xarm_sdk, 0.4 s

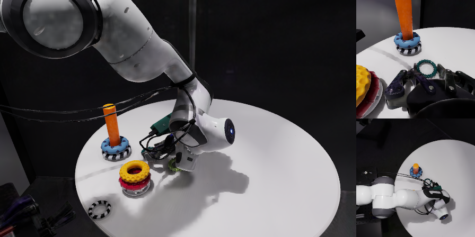R 592 97 18, -18 83 -53, 98 20 -2, 63. Camera 184 -485 537, 60 64 -48, 72 -69 -1
arm.set_servo_cartesian([592.4, 96.6, 17.7, -177.9, -58.3, 100.0])
arm.set_gripper_position(610)

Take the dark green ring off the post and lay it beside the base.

arm.set_servo_cartesian([601.9, 98.0, 15.0, -179.2, -57.9, 100.5])
arm.set_gripper_position(429)
